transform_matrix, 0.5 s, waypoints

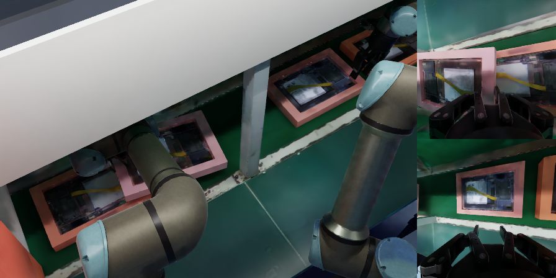R 539 -599 161, 0 31 -95, 2 -95 -31, 57. L 662 226 104, -5 -28 -96, 14 95 -28, 36. Camera -82 351 1275, 48 -29 -83, -51 -86 0
right matrix: 1.000 0.017 -0.003 0.539 0.017 -0.950 0.312 -0.599 0.002 -0.312 -0.950 0.161; gripper: 0.057
left matrix: -0.990 0.135 -0.050 0.662 0.144 0.950 -0.278 0.226 0.010 -0.282 -0.959 0.104; gripper: 0.036

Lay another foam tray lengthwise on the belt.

right matrix: 1.000 0.015 -0.003 0.539 0.015 -0.950 0.312 -0.599 0.002 -0.312 -0.950 0.161; gripper: 0.058
left matrix: -0.990 0.137 -0.042 0.665 0.144 0.943 -0.300 0.225 -0.001 -0.303 -0.953 0.113; gripper: 0.000
